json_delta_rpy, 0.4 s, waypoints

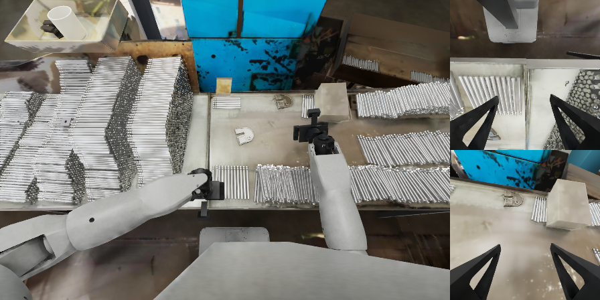R 592 -308 120, 77 -11 -63, 0 -98 17, 89. L 298 133 89, 0 -1 -100, 0 100 -1, 89. Base. Head 0 66. Camera 162 59 840, 40 0 -91, 0 -100 -1

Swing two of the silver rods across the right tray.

{"left": {"position": {"x": -0.1, "y": 0.0, "z": 0.0}}, "base": {"forward": 19.1, "left": -4.1, "turn_left": 0.0}}
